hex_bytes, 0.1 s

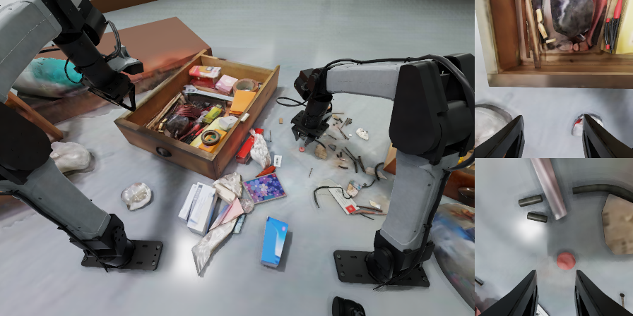R 208 513 456, -2 100 6, 72 6 -69, 34. L -330 328 446, 0 98 20, 89 9 -44, 52. Camera 557, -3 80 60, 100 4 0

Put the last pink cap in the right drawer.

7FC80B8367E07F1800A5F800800800800800800791
